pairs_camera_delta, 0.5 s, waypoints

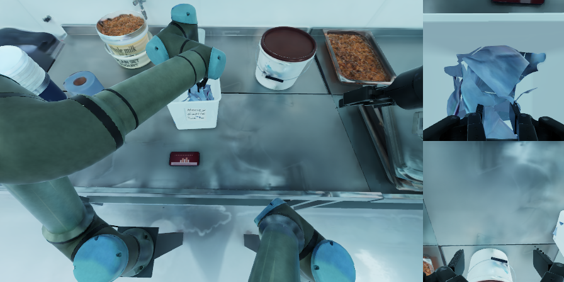R 379 -97 437, 0 0 100, -100 0 0, 87. L -79 -230 768, 0 47 88, -100 3 -1, 35. Camera 766, -1 -46 -89

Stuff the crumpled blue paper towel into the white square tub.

R: grip=+1 | L: position x=+0 y=+0 z=+0 rotation rx=+0.2 ry=+0.1 rz=-0.1 grip=+52
